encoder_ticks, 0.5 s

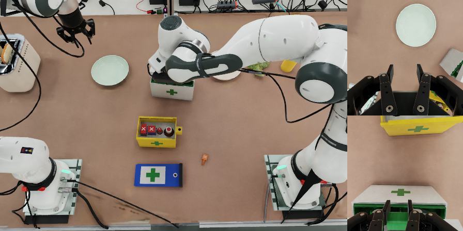R joints 49 22 6 -104 -6 128 -114, 376 5 172, 3 1 -100, 13 99 1, 33. L joints -2 -11 -16 -123 -3 113 -37, 468 356 329, 0 0 -100, 33 -94 0, 49. Camera -231 7 1070, 44 -1 -90, -3 -100 0
2610,2303,2122,867,1979,3502,754,33,2022,1923,1865,649,2011,3331,1630,49

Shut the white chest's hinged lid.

2611,2328,2121,855,1981,3527,763,0,2022,1923,1865,649,2011,3331,1630,50
